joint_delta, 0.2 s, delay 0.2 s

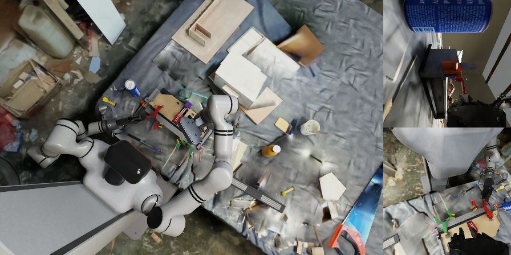R joints 97 69 -132 -45 -58 -111 61, 308 -81 284, -27 23 -93, 32 94 14, 24. L joints 39 -106 113 83 33 63 -128, 241 140 107, 78 -63 1, -1 -1 100, 14. Camera 179 -200 1321, 14 11 -98, 63 -78 0

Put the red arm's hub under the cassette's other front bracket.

R511490458499533515492499 L492484481459507527498486
